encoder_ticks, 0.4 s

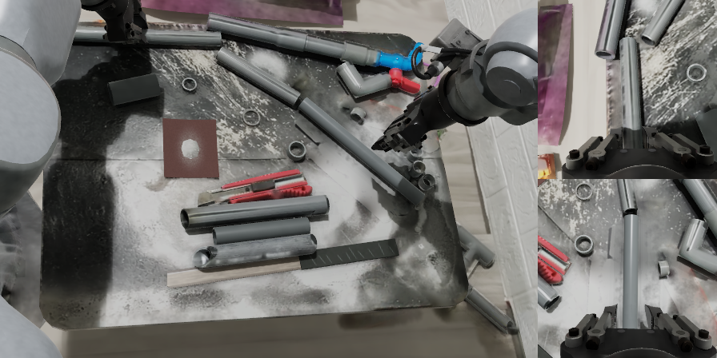R joints 57 57 -117 92 107 -39 -7, 524 -189 75, 14 15 -98, 71 -70 0, 31. L joints -23 -75 99 -26 -55 -7 54, 722 138 16, 21 -38 -90, -97 1 -23, 21. Camera 156 193 863, 35 -24 -90, -10 -97 22
2692,2695,721,3092,3265,1600,1969,31,1788,1193,3178,1754,1422,1971,2657,21

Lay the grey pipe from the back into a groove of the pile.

2692,2696,721,3091,3265,1601,1969,32,1725,1235,3180,1644,1427,2015,2640,14
